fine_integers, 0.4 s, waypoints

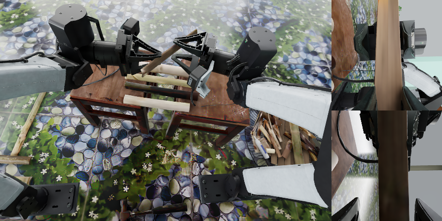R 346 -116 374, 35 94 -2, 3 0 100, 55. L 317 -57 381, -8 -100 -4, -3 -4 100, 26. Camera 29 -47 714, 39 -8 -92, -6 -100 6
34636,-11624,37409,4000,20506,20301,5514,31702,-5666,38119,16061,-855,-456,2572

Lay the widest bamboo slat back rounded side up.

35651,-11576,37596,4126,20207,20058,5532,31701,-5666,38116,16061,-855,-456,1506
